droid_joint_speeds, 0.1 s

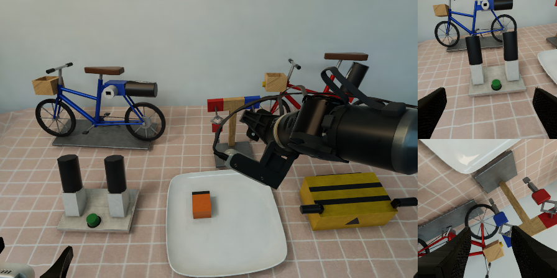R joints 39 96 -65 -44 33 -84, 385 -94 165, 68 7 -73, 29 89 36, 47. L joints -4 -1 0 0 26 4, 172 288 144, 93 -3 -36, -8 -99 -12, 99. Camera 15 16 541, 70 1 -72, 0 -100 -2

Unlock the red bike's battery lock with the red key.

[0.15, 0.43, -0.44, -0.13, 0.06, -0.52, 0.54, 0.00, 0.00, 0.00, 0.00, 0.00, 0.00, 0.00]
